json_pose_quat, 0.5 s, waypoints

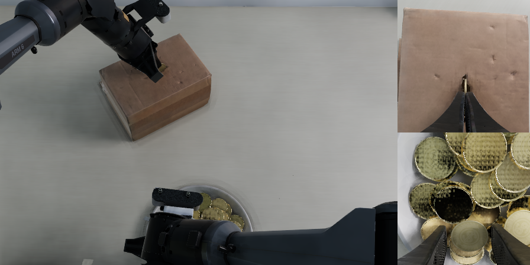R 94 31 23, 9 0 -100, -7 -100 -1, 41. L 435 96 132, 21 -35 -91, -82 -57 3, 0. Camera 4 -8 663, 47 2 -88, 3 -100 0
{"right": {"position": [0.094, 0.031, 0.023], "rotation": [0.001, -0.998, 0.036, -0.043], "gripper": 0.041}, "left": {"position": [0.435, 0.096, 0.132], "rotation": [0.109, 0.866, -0.453, 0.181], "gripper": 0.000}}

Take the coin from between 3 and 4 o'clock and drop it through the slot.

{"right": {"position": [0.097, 0.031, 0.022], "rotation": [0.001, -0.998, 0.039, -0.043], "gripper": 0.040}, "left": {"position": [0.435, 0.096, 0.127], "rotation": [0.109, 0.867, -0.453, 0.179]}}
